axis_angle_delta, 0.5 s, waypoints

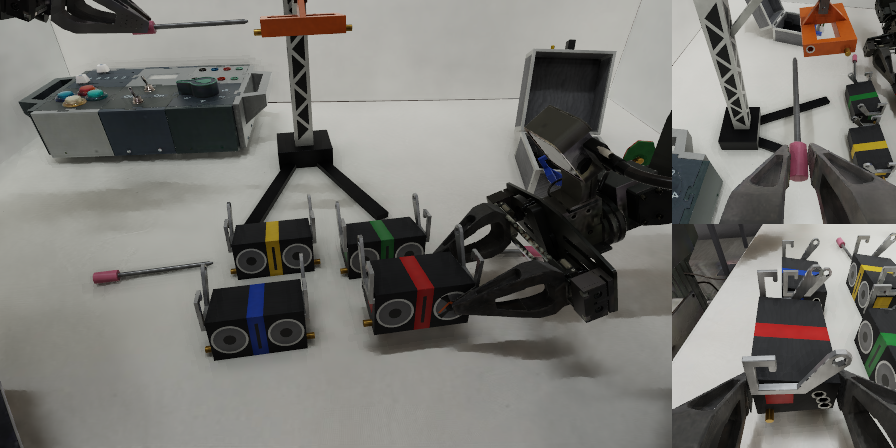R 150 -99 52, -18 92 -35, 98 15 -11, 54. L 363 218 227, 17 -89 -43, -99 -16 -6, 11. Camera -108 0 315, 79 2 -61, 1 -100 -2

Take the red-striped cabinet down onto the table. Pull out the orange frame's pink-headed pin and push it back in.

right position: -0.6 -0.2 -3.0; rotation: -0.16 0.99 0.03 2.1; gripper: 6.7
left position: 0.0 0.0 0.0; rotation: -0.21 -0.98 0.04 0.1; gripper: 0.4
